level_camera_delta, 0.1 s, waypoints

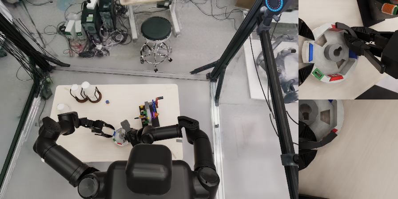R -152 1270 271, -26 87 42, 86 0 52, 14. L -273 1253 257, 68 71 -16, -23 0 -97, 40. Camera 1288, -1 93 38, 100 1 0

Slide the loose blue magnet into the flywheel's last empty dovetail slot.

R500500499500500500486 L500500500499501499499
